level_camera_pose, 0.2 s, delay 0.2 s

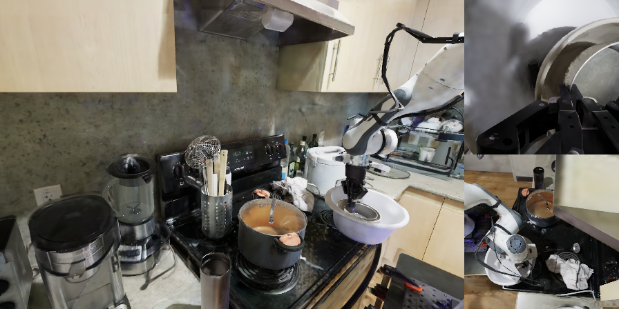R 507 460 818, 1 99 -13, 14 -13 -98, 4. Camera 574, 1 31 95, 100 -3 0
R627615454501599487514487402004

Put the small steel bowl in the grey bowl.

R627618455501599486514486402000
